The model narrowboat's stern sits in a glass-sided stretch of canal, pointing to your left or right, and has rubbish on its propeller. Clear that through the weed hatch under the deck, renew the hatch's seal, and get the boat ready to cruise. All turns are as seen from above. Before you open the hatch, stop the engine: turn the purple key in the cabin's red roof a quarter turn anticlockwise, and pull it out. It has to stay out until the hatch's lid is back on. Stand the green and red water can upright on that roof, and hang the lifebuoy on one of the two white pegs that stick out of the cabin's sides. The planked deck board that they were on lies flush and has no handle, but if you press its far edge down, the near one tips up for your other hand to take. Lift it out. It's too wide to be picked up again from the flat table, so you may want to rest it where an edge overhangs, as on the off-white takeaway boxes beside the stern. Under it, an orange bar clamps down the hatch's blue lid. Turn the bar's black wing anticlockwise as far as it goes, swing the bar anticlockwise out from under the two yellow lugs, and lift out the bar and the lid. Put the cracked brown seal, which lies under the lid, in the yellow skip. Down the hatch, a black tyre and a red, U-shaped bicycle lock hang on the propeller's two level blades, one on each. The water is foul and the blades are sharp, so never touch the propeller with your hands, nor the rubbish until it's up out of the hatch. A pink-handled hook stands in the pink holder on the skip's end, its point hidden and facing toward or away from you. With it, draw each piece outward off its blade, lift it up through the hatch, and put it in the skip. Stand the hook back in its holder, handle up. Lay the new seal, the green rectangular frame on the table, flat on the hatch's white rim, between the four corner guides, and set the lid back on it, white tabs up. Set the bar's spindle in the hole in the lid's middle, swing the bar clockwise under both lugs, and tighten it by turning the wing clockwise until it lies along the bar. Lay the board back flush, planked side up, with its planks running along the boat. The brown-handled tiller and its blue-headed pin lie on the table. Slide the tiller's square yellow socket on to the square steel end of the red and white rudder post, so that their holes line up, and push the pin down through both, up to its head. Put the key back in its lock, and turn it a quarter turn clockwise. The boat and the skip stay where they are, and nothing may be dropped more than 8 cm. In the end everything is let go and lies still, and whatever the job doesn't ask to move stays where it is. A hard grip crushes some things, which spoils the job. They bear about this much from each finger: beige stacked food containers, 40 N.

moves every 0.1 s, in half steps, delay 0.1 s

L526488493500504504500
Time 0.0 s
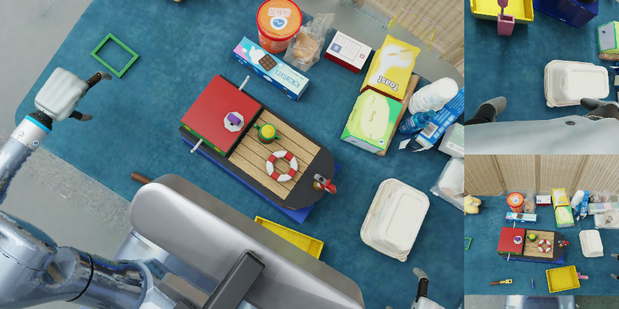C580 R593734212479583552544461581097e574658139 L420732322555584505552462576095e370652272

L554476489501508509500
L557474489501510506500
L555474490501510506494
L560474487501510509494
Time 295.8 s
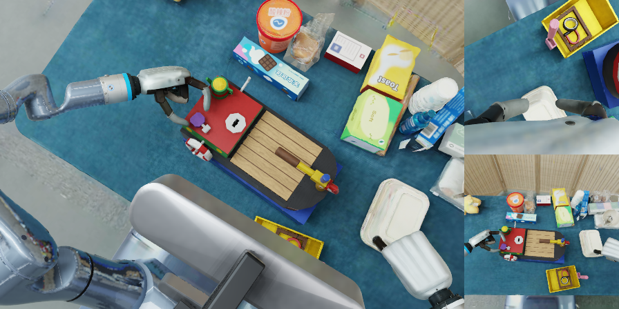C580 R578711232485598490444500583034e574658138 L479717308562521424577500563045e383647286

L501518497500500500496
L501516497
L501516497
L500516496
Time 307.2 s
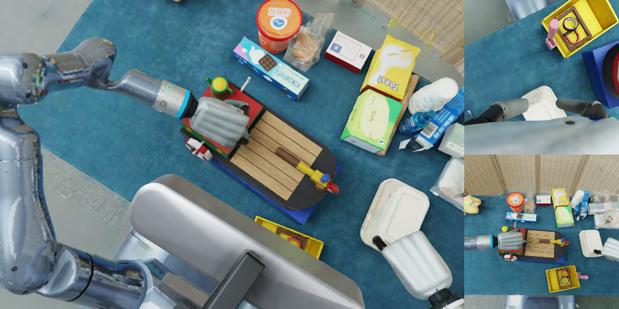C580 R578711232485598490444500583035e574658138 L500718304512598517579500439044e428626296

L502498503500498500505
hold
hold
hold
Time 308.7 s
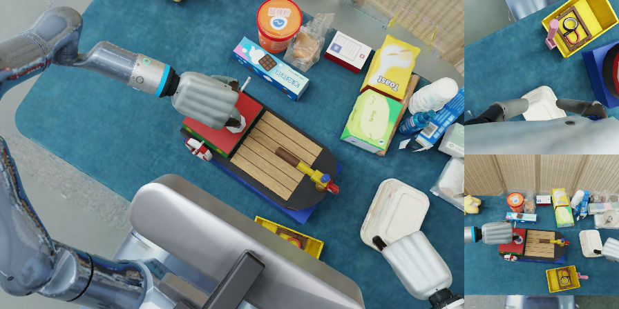C580 R578711232485598490444500583035e574658138 L494695308512598517580500440045e421611287

hold
hold
hold
hold
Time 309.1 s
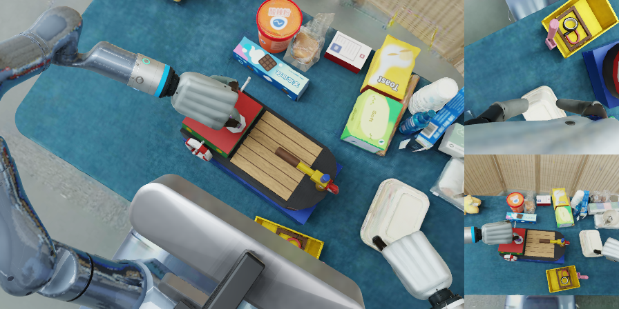C580 R578711232485598490444500583035e574658138 L494695308512598517580500440046e421611287

hold
hold
hold
hold
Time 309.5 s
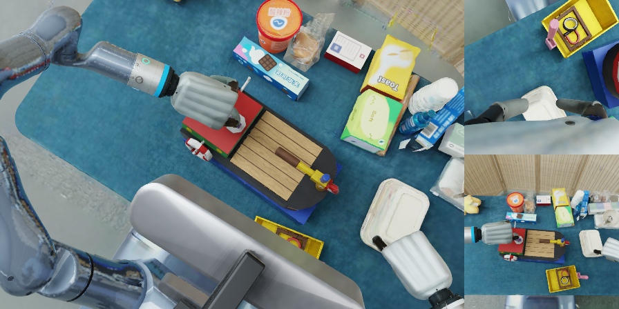C580 R578711232485598490444500583035e574658138 L494695308512598517580500440046e421611287

hold
hold
hold
hold
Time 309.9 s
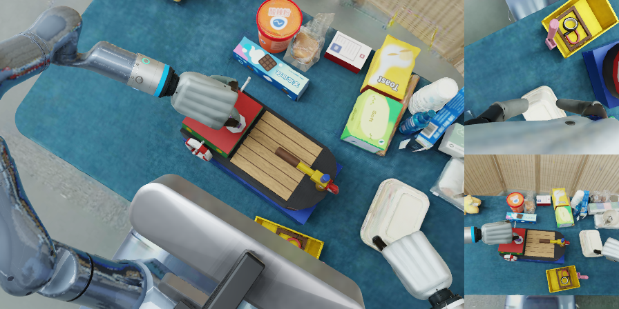C580 R578711232485598490444500583036e574658138 L494695309512598517580500440046e421611287

done
